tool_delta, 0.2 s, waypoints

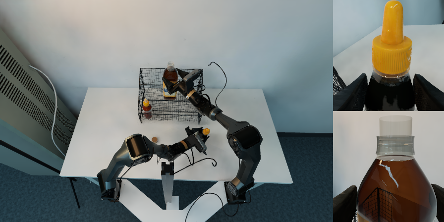R 14 686 635, -66 -13 74, 74 0 67, 78. L 187 905 424, 80 19 57, 52 25 -82, 49. Camera 1010, -1 85 53, 100 1 0

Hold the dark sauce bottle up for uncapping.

R452502493499501499461 L502506499503500508457
